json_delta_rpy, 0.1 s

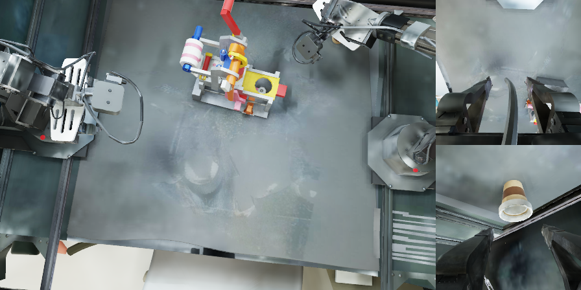R 309 -271 97, 36 -35 -86, 73 68 2, 58. L -31 281 247, 1 -22 -97, 100 1 1, 47. Camera -196 22 919, 19 1 -98, 9 -100 1

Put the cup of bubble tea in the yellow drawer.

{"right": {"position": {"x": 0.7, "y": -0.9, "z": -1.7}, "grip": 0.99}, "left": {"grip": 0.81}}
